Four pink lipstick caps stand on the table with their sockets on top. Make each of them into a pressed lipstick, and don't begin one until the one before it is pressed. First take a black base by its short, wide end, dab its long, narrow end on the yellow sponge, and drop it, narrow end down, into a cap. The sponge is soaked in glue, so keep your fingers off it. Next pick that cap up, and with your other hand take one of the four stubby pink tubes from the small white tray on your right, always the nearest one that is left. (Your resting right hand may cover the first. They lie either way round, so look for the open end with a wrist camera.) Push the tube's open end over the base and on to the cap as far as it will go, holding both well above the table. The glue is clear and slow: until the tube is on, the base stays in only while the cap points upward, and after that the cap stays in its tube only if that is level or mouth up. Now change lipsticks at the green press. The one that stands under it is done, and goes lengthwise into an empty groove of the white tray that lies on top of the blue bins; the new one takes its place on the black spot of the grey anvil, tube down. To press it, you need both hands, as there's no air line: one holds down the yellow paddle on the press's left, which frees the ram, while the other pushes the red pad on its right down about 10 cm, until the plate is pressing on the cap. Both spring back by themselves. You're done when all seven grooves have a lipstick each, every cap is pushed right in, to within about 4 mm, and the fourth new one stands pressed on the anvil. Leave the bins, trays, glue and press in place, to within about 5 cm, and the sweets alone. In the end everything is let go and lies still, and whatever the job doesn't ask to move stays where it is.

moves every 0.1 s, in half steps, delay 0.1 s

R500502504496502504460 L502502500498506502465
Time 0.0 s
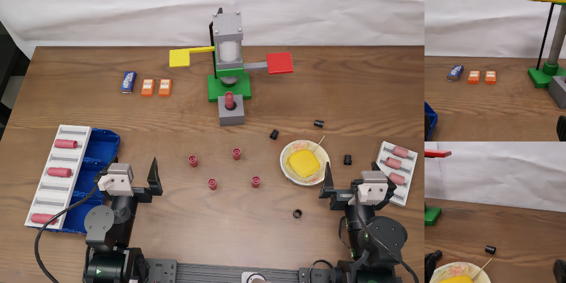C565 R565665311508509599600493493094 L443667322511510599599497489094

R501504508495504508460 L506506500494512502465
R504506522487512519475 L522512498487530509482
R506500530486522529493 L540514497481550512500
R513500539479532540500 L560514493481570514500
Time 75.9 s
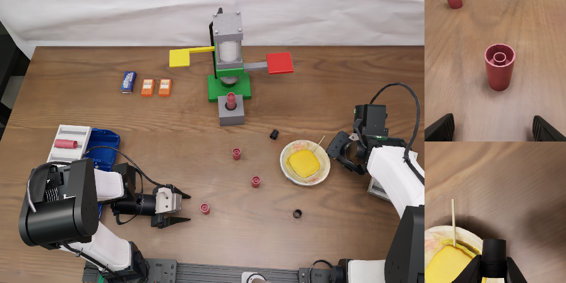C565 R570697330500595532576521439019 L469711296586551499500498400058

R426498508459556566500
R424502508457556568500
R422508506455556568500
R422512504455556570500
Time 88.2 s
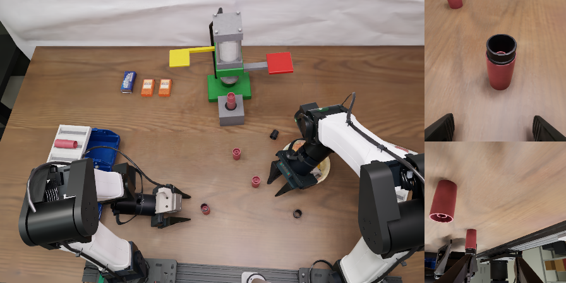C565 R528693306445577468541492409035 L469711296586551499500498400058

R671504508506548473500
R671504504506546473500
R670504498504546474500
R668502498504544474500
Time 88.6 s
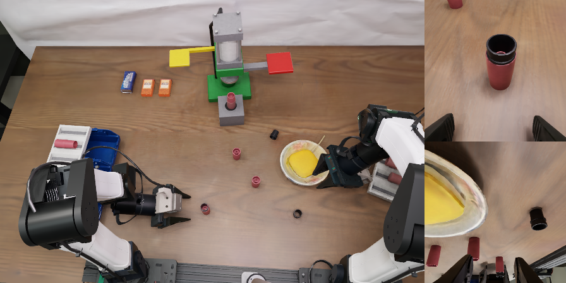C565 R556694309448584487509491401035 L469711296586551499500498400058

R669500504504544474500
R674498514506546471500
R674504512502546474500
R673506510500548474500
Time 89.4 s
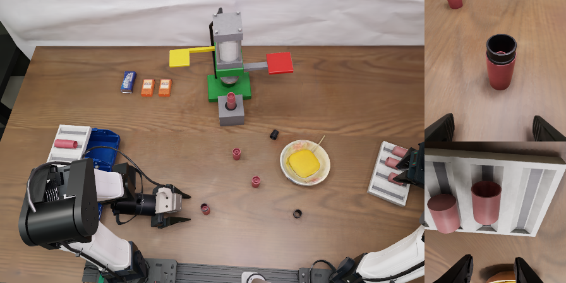C565 R607697313469594513458499409035 L469711296586551499500498400058

R518528495496508498500
R507516489496506498500
R505508486
R503508486
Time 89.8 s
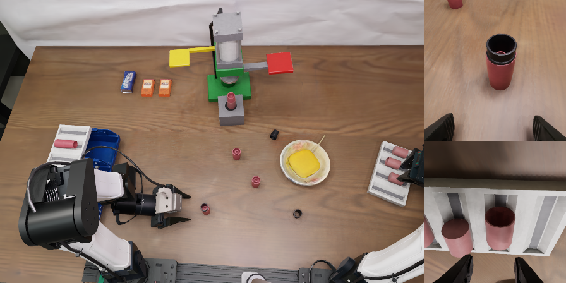C565 R610701315471595515454500411035 L469711296586551499500498400058

R501508484
R501506484
R501504488
R503500492
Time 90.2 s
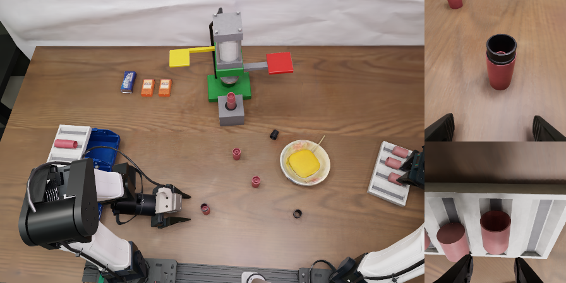C565 R610702313471595514453499412035 L469711296586551499500498400058

hold
hold
hold
hold
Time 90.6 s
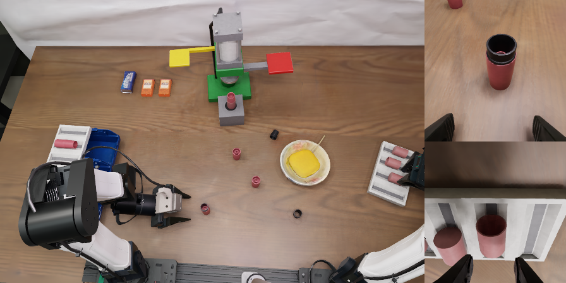C565 R610702312472595513453498412035 L469711296586551499500498400058

hold
R498504506500498500500 L514498503504500500500
R499512508500496500500 L528498504506500498500
R499520510 L544494498504500496500
R497530508 L555492488496498494500
R492538505 L555492484492496495500
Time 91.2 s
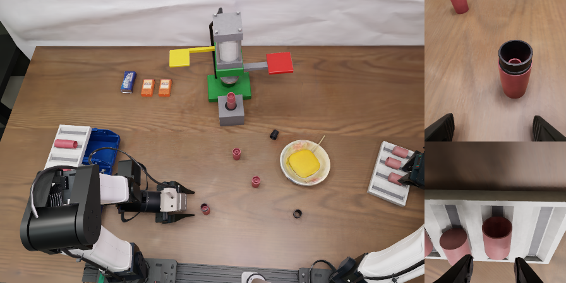C565 R612702314473595515453500412035 L473712300585552503497510401058

R490546499496496506500 L549496480483494493500
R490540499496496504500 L530506473476492496500
R490534499496496504500 L516516469470492498500
R490524501496496504500 L505522467470494500500
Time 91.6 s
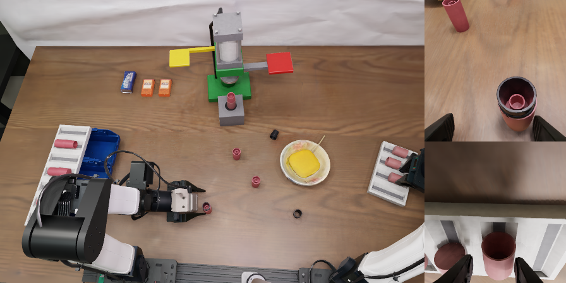C565 R612707314474595515453500412035 L480711300587550504498512401058

R492520501496496504500 L501526468472498502500
R492516501496496504500 L500522470480500502500
R492516501 L500514476486500501500
R492514501 L502510480490500501500
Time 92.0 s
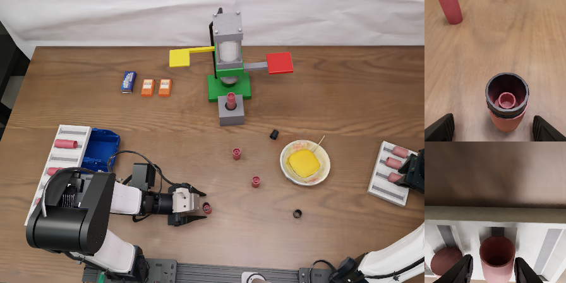C565 R612708313473595514453500412035 L480713298586550502500503400058

R492514501 L502510480490500501500
R494512500 L500510480490500501500
R496506502 L500510480490502501500
R496502502 L501508484492502501500
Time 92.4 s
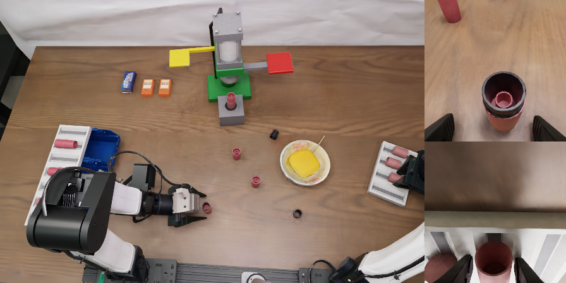C565 R611709313472595513453498412035 L480713297586550501501501400058

R496502502 L501504490
R496502504 L501502492
R496502502 L500502494
R498502502 L500502496
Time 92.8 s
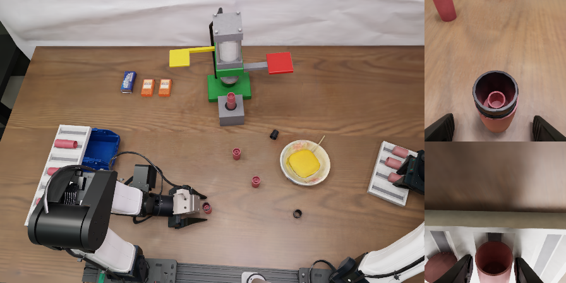C565 R611709313472595513454499411035 L481713296587550499500499400058

hold
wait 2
L504502500
L508502501
L506502502
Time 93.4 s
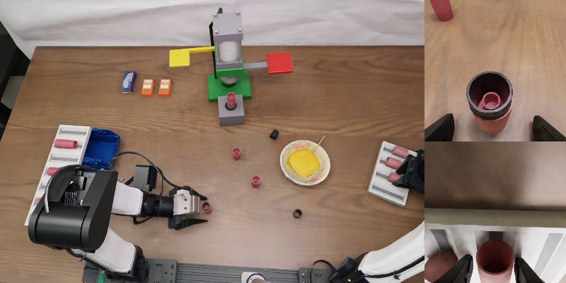C565 R611709313472595513454499411035 L481714295587550498499498400058

hold
L498502504
L498502504
L498500504
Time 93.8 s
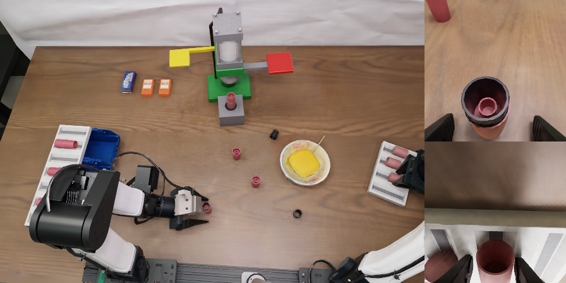C565 R611709314472595513454498411035 L482714295587550498499497400058

L498500504
L498500504
L498500504
L498500504
L498500504
L500500504
L500500504
